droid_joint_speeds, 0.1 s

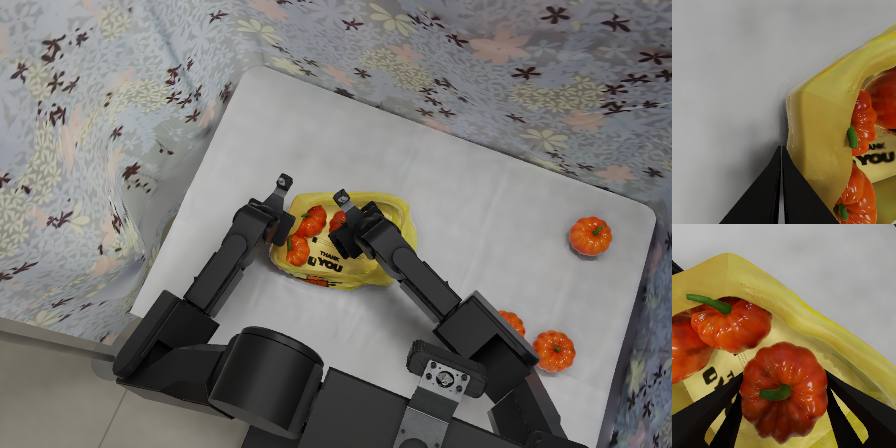R joints -31 -8 66 -71 -25 -3 58, 373 215 42, 26 48 -84, 87 -49 -1, 76. L joints -11 -38 -2 105 37 5 -68, 325 362 49, 38 -4 -93, -11 -99 0, 1. Camera 11 110 1297, 27 10 -96, 36 -93 1

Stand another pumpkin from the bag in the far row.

[-0.13, 0.17, 0.05, -0.46, -0.14, -0.13, 0.27, 0.35, 0.00, 0.00, 0.00, 0.00, 0.00, 0.00, 0.00, 1.00]
